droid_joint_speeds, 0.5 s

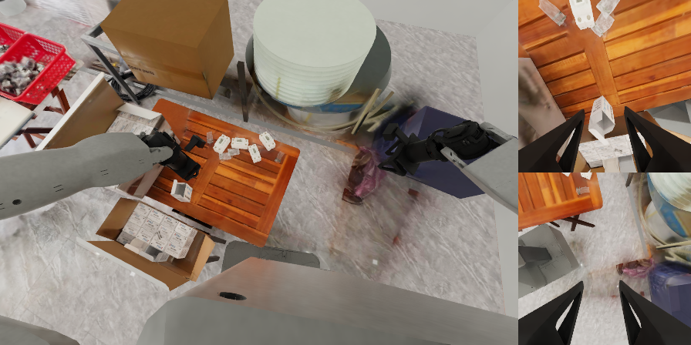R joints -21 -67 42 111 -22 -51 43, 481 -280 273, 16 31 -94, 88 -47 0, 55. L joints 31 78 -70 -113 81 54 -16, 382 361 177, 8 -6 -100, -50 -87 1, 59. Torso joints -337. Base. Head 9 69. Camera 150 70 873, 35 6 -93, 16 -99 0

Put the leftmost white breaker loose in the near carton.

[0.00, 0.00, 0.00, 0.00, 0.00, 0.00, 0.00, 0.38, 0.52, -0.41, -0.39, 0.49, 0.37, -0.02, -0.20, 0.33, 0.000, 0.000, 0.000, 0.000, 0.00, 0.00]
